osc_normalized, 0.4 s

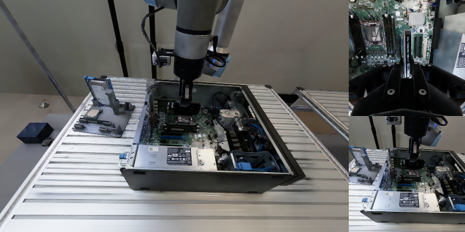R 433 -68 212, 2 0 -100, 100 -4 2, 14. Camera 756 -118 497, -70 6 -72, 1 100 7

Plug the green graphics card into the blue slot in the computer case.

[0.004, -0.006, -0.149, 0.000, 0.000, 0.000, 1.00]
